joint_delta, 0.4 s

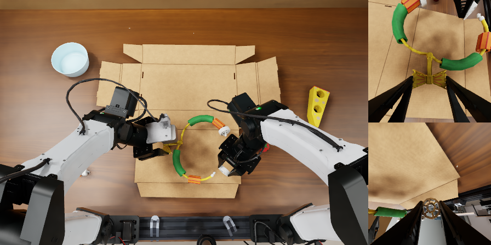R joints 25 95 50 -56 -26 66, 158 -90 62, -37 33 -87, -69 -72 2, 32. L joints -13 90 42 -31 35 66, 233 88 65, 0 -59 -80, -99 -9 7, 61. Camera 65 30 788, 30 0 -95, -1 -100 0

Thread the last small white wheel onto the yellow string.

R529477524497495543493 L500500500500500500489
